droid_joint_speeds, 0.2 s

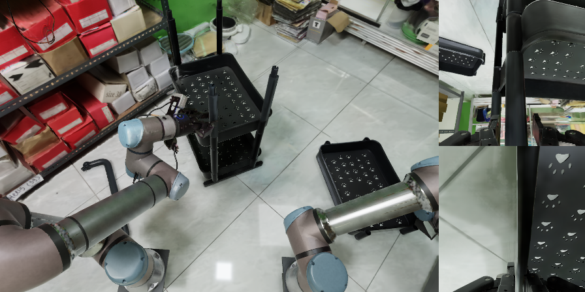R joints 15 -35 92 -151 -51 -82, 470 -876 77, 63 11 -77, -17 99 0, 11. L joints 57 -103 135 -186 -105 9, 464 76 537, 58 -69 -43, 77 64 0, 43. Camera -97 14 1209, 55 3 -83, 6 -100 0

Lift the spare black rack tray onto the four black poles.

[0.01, -0.04, 0.08, -0.08, 0.00, 0.07, 1.00, 0.10, -0.31, 0.06, 0.27, -0.09, 0.05, 0.50]
